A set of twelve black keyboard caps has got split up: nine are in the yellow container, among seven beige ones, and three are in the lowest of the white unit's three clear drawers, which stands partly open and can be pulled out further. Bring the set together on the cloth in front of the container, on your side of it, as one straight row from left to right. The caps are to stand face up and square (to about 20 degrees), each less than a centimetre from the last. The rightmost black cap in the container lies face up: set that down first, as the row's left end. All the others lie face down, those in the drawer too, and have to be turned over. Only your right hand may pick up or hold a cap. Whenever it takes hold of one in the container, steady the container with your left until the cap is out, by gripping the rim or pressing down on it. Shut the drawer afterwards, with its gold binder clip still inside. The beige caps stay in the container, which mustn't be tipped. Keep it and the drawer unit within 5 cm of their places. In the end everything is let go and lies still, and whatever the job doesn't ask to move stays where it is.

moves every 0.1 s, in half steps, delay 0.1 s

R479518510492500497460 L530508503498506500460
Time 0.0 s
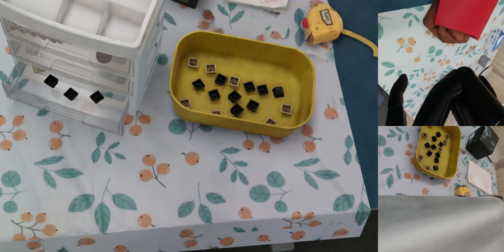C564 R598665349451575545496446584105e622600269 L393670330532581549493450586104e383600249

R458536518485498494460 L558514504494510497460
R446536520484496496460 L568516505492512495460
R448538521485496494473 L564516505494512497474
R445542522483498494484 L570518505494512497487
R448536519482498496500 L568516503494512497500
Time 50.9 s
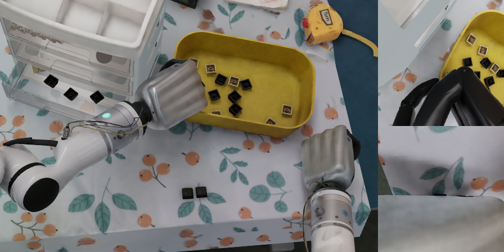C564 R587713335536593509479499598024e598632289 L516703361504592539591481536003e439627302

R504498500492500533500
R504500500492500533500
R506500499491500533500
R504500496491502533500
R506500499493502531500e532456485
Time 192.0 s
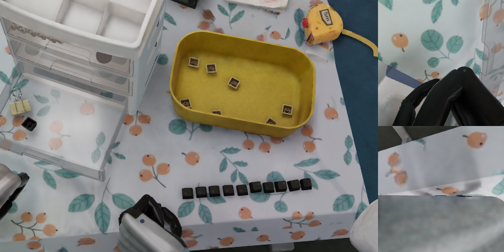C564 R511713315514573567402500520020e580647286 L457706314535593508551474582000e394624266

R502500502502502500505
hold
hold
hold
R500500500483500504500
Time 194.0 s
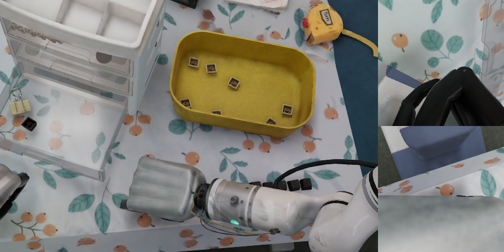C564 R510713314491597478402496520024e586615311 L457706314535593508551474582000e394624266

R507504509467496505500
R507506511471496505500
R505504509471496507500
R504504504469496507500
R503504508469496507500
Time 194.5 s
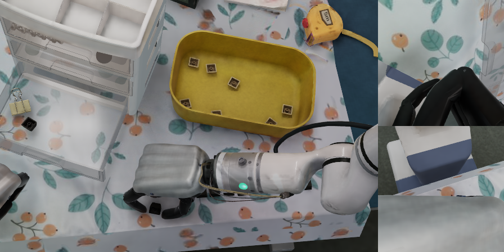C564 R511712314485584447402496521024e578613315 L457706314535593508551474582000e394624266

R503504506469496507500
R503506506469496507500
R502506504469496509500
R502504504483498506500
R502506504
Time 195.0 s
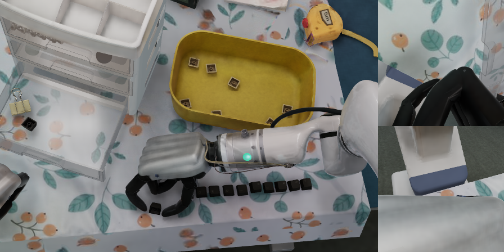C564 R511713314480563425402495521024e571622313 L457706314535593508551474582000e394624266

hold
hold
hold
hold
R500500500500496498500
R500500500500494500500
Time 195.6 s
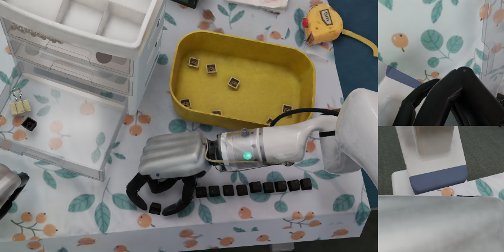C564 R511713314481562424402495521024e571624312 L457706314535593508551474582000e394624266

R498500502502494500495
R500502500502498500495
R500500500500498500495
R500500500500500500495
R500500500500500498495
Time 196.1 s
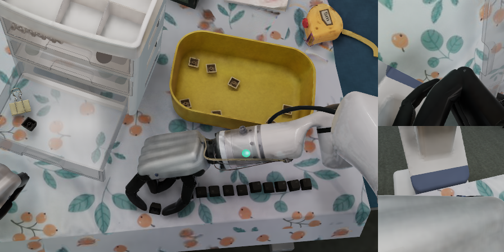C564 R511713314483563424402494518023e570625312 L457706314535593508551474582000e394624266

R500500500500500498495
R500498504500500500495
R500500502500500500495
R500500500500500500495
R500500498500500500495
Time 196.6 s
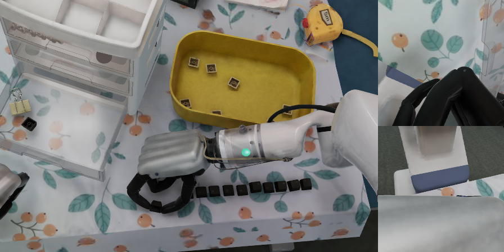C564 R511713315483563424402495518015e570625312 L457706314535593508551474582000e394624266

R500500500500500500495
R500500500500500500495
R500500500500500500507
hold
R508496503509506491500
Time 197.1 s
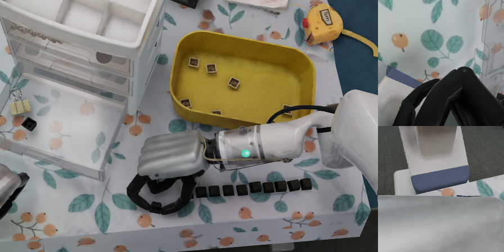C564 R511713314483563424402495518015e570625312 L457706314535593508551474582000e394624266

R514490503516514484500
R530484503517520476500
R538484498517520476500
R552484501517522476500
R560486502519522476500
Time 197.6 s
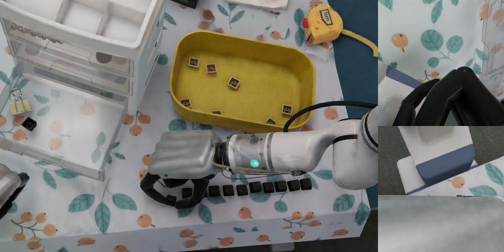C564 R518711317487579440405507530015e578607317 L457706314535593508551474582000e394624266

R564488503519522474500
R562488500519522476500
R560488502518524478500
R560490502518524478500
R558490504520522480500
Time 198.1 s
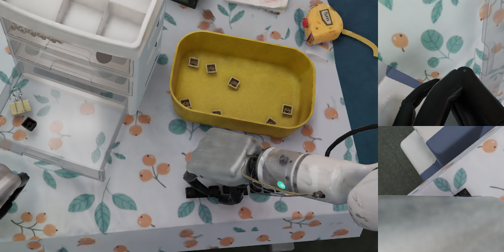C564 R535710321498592460416520550015e590598313 L457706314535593508551474582000e394624266

R560492504520522478500
R564494507521522476500
R560494506522522478500
R564496507523522476500
R564498507523522476500
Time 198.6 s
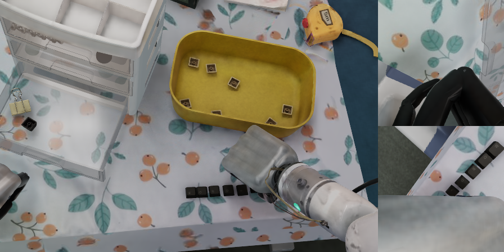C564 R552708324514597479432524569015e593603311 L457706314535593508551474582000e394624266

R561498508523522476500
R563502509523522476500
R561502510524522478500
R559504512524520478500
R537504508516512486500
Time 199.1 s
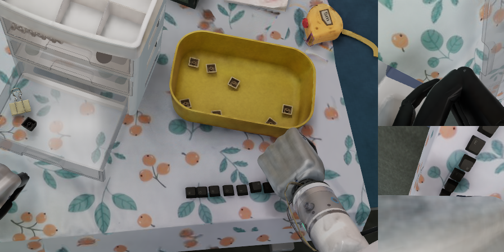C564 R569708327533594495451521585015e593618306 L457706314535593508551474582000e394624266

R529504507513512487500
R533504508516512484500
R532508505514512485500
R518506504509508491500
R514506503511510489500
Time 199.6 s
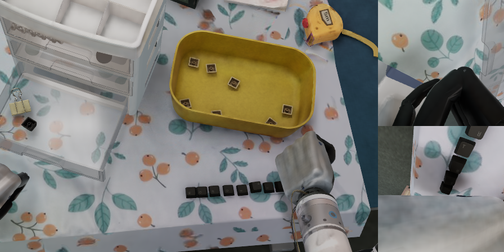C564 R577709328544590503462516591015e591628300 L457706314535593508551474582000e394624266

R512508503516512486500
R510512501516514486500
R508508501511510491500
R504508500514512485500
R504510500521518476500e455562445
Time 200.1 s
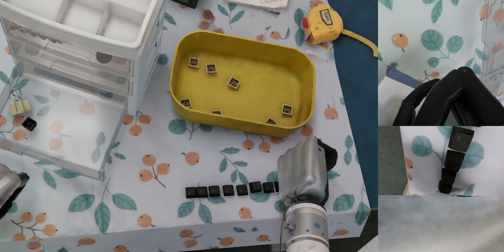C564 R580711329555583508472509596015e585638295 L457706314535593508551474582000e394624266

R496510500515512488500e473546453
R500508498511510493500
R502506500511510489500
R498506498507506493522
R500502500502502496522
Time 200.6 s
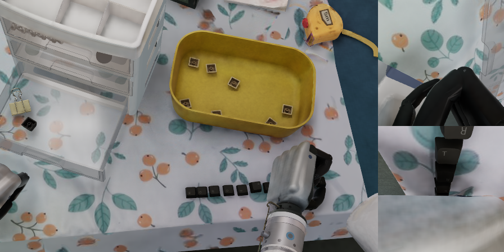C564 R580713329565575511482501598016e578647286 L457706314535593508551474582000e394624266

R502500500500502498511
R500500498500500500505
Re505502492
hold
hold
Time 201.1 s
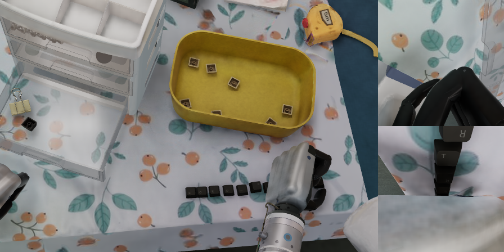C564 R580713329566574512482500598025e577648286 L457706314535593508551474582000e394624266

hold
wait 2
R488488503498496504500
R473474505497490510500
R450470513496480518508
R438476516494472523508e540470522
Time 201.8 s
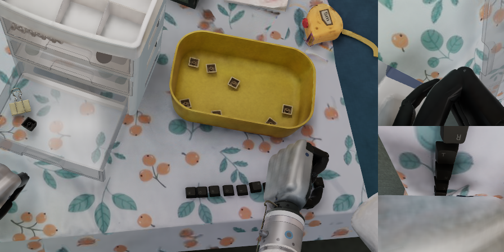C564 R576710330561578513478501598026e580645288 L457706314535593508551474582000e394624266

R430480515491470525506e540468518
R434484511489474525500
R457490510494484515500
R455488511497482514500
R438488512494478519500
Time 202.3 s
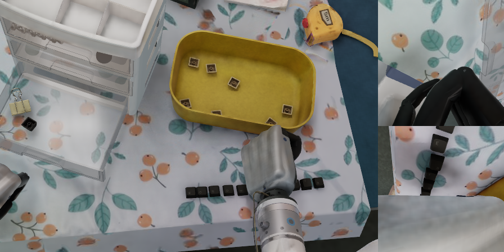C564 R562707333543588519458501591029e586638294 L457706314535593508551474582000e394624266

R449488511494482515500
R451488509495482514500
R437484509494480519500
R441484510494482517500
R441486508495482514500
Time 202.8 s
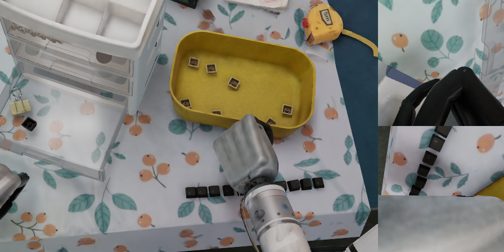C564 R549704335527594519445499583029e588632299 L457706314535593508551474582000e394624266

R433484507494482515500
R429482507494482517500
R429480507494482515500
R427480506492484515500
R425480504492484515500
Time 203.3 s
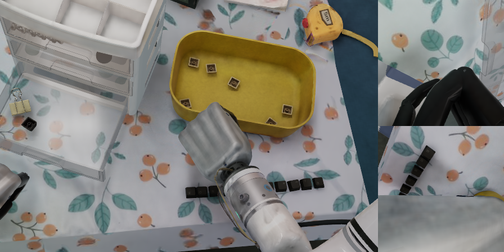C564 R531701336510598515432496574029e586626305 L457706314535593508551474582000e394624266

R425482504494484515500e490482515
R425484504495484514500e488486515
R427484504493486513500
R427484506493486513500
R425486508495486514500
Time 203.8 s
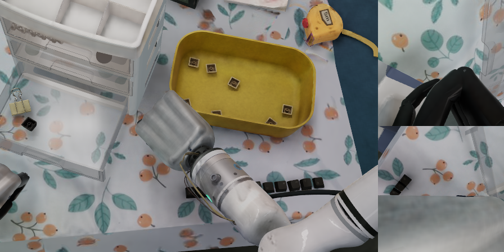C564 R513697337496600508424492565029e582621310 L457706314535593508551474582000e394624266

R425488508495486514500
R427494508493488513500
R425496508493486513500
R425498510495486514500
R426502512495486512500
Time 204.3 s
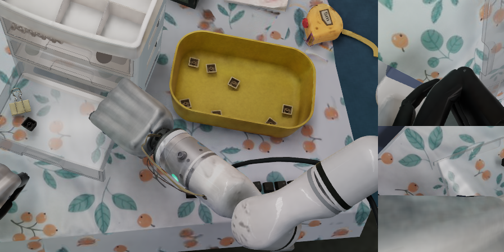C564 R495696338483599499419487557029e576618314 L457706314535593508551474582000e394624266

R428508515493488511500
R428510517495488512500
R430514519495488512500
R434518517495488512500
R444518518495488510500
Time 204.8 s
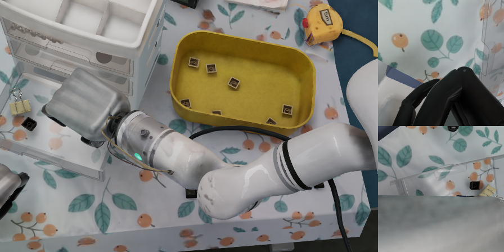C564 R476698341473596490415481549029e569621314 L457706314535593508551474582000e394624266

R461516512497492506500
R469514513500494504500
R469512509498494504500
R475510509500496504500
R479506508500496504500
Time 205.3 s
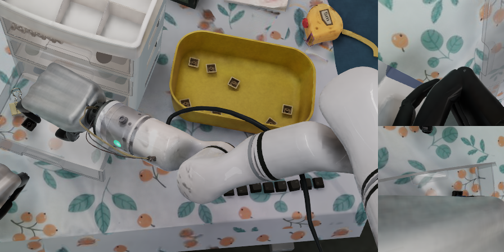C564 R467702344468593484413478545029e563625313 L457706314535593508551474582000e394624266

R483506504
R485504507500496502500
R484504502
R485506505
R484506502500496502500
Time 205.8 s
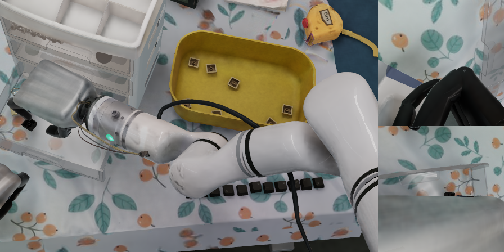C564 R463703345466592482413476543029e559626312 L457706314535593508551474582000e394624266

R490502501
R498502502
Re492494503
Re492494503
hold
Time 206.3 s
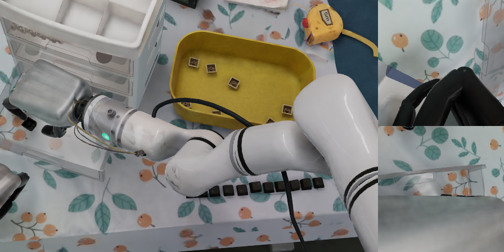C564 R462704345466592481413476542029e557626312 L457706314535593508551474582000e394624266

hold
hold
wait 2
R492506503498498502500
R483510506498494504500
R483512508500494502500
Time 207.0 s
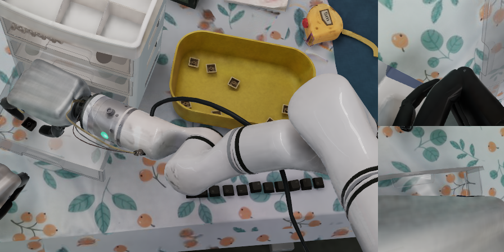C564 R460704346464591479413475542029e555626312 L457706314535593508551474582000e394624266

R489510507
R494510503
R496514500
R498514498
R500512498499498494495
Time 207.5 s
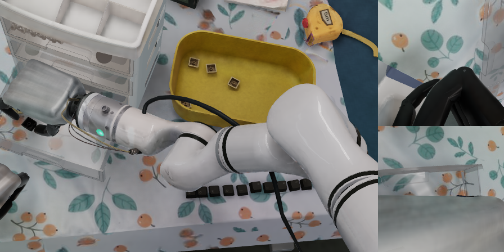C564 R458707347464591479412475540029e551628310 L457706314535593508551474582000e394624266

R500510498493498485495
R500508500495500489495
R500508498498498496495
R500506496500498498495
R500506496500500498495
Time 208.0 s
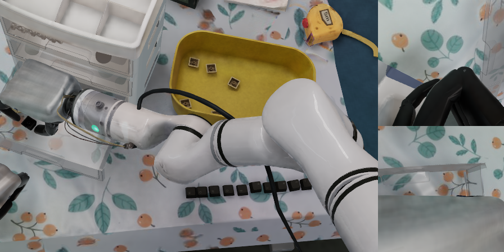C564 R458708347469592476411480540026e549626311 L457706314535593508551474582000e394624266

R501506494498500498495
R500504496498500498495
R500502496500500500495
R500502498500500500495
R500500500500500500495e494496501
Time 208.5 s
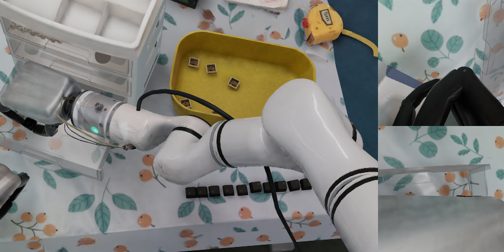C564 R458709347470592476410481540017e549626311 L457706314535593508551474582000e394624266

R500500500500500500495
R500500500500498500495
R500500502500500500507
hold
hold
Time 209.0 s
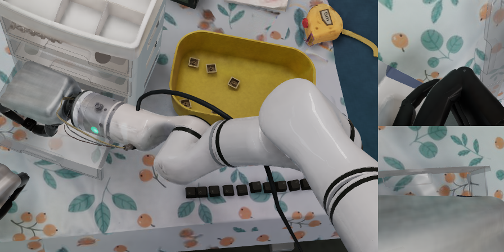C564 R458709347470592476410481540017e549626311 L457706314535593508551474582000e394624266

hold
hold
hold
hold
R515484493506500497500
R529468489515498493500
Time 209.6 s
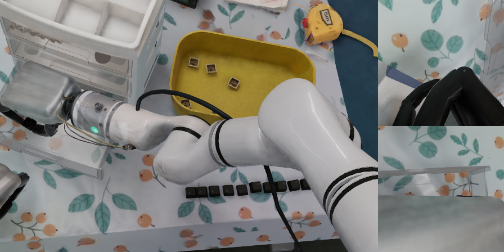C564 R458709347470592476410481540017e548626311 L457706314535593508551474582000e394624266

R546460483517500494500
R556462482523500492500
R544472480517500496500
R546476479519498494500
R558474482527498489500
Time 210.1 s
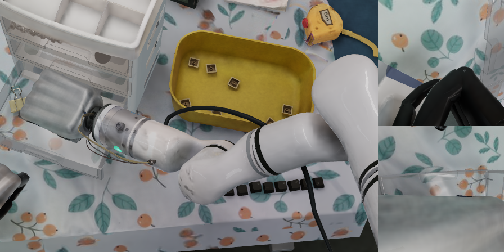C564 R470702343479598496408482534017e561621315 L457706314535593508551474582000e394624266

R548480485519500492500
R548482483521500492500
R560480484529500489500
R546488483519500494500
R546492483521500492500
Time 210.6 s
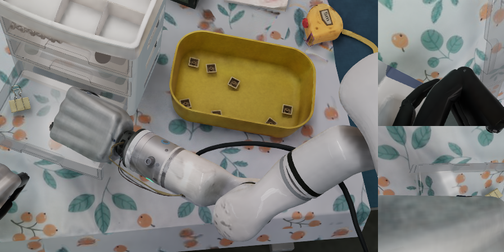C564 R483697338489598518405484528016e569619315 L457706314535593508551474582000e394624266

R562490484531500487500
R542498482517500492500
R540508482517500492500
R554508484531500487500
R563528472534500483500
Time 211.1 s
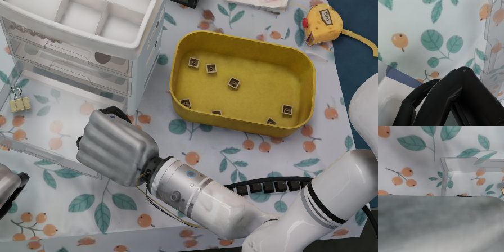C564 R495696335497592539404487523016e573623312 L457706314535593508551474582000e394624266

R559534474534498485500
R553542475532498485500
R546542481530500485500
R530530485521500490500
R523524490519500492500
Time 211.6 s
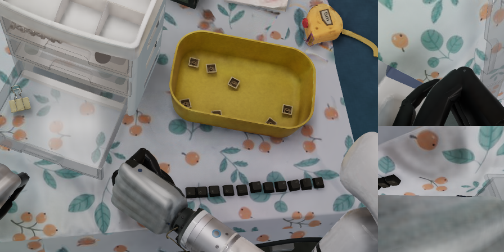C564 R508705328508578563402495519016e575637301 L457706314535593508551474582000e394624266

R521522492519500492500
R519522492515500493500e512528459
R513512495508500497500e515518469
R512514501506502497500
R506512503506502499500
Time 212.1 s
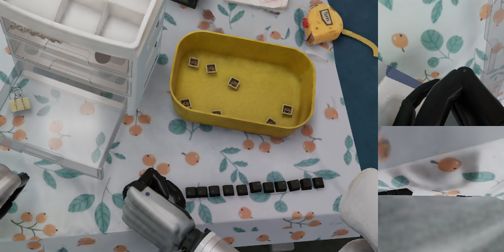C564 R512710326511569571401498517016e576643293 L457706314535593508551474582000e394624266

R504512500
R504510500
R502508502e512508483
R502504502502500500521e514504485
R506502505500502498521
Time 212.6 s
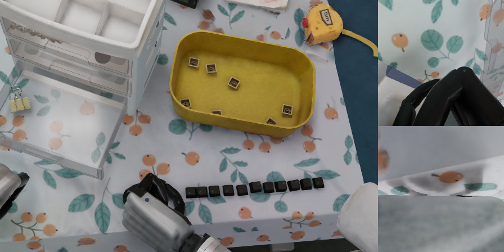C564 R512713325511568573401498517017e576645290 L457706314535593508551474582000e394624266

R508502505500502498510
R506502505500502498505
R506502505
R506502505
R506502505483504504500
R504502502469504509500
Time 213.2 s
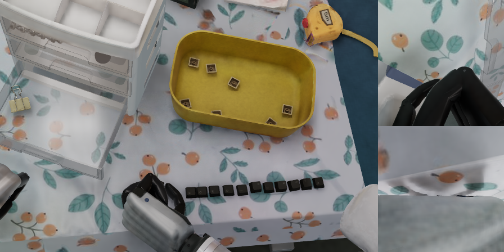C564 R512713325511569572402497517024e577645290 L457706314535593508551474582000e394624266

R504502502463502510500
R502502500461502510500
R502500500463502510500
R500500498463500510500e525454533
R500502498463500508500
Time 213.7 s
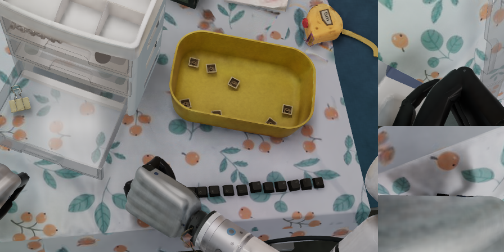C564 R512713326505588548402494521025e582636299 L457706314535593508551474582000e394624266

R500502498463500508500
R500500498463500510500
R500500496463500510500
R500500496463500508500
R500500498465500508500
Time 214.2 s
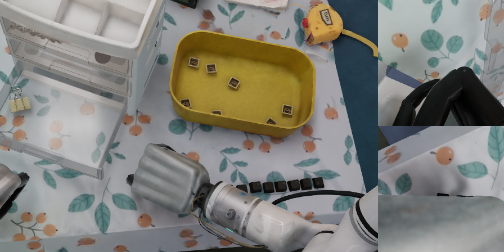C564 R512713326494599512404491526025e585623307 L457706314535593508551474582000e394624266

R498500498465498508500
R500500502467498511500
R502498504467498509500
R503500506469500509500
R503498506469500509500
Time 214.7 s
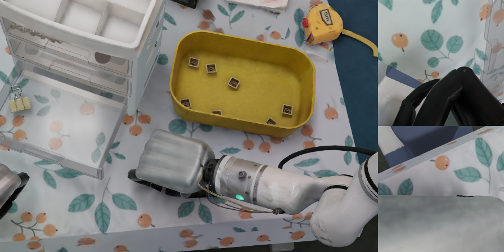C564 R512713324484596476405491531025e583615312 L457706314535593508551474582000e394624266

R504500504467500509500
R501500508469498509500
R501500506469498511500
R500500504469498511500
R500500502469498511500
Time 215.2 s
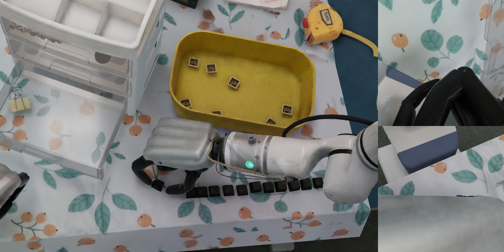C564 R512713325474580446407494536025e578615314 L457706314535593508551474582000e394624266

R500500502469498511500
R500502502469498511500
R502504502485498507500
R500504500
R499500494
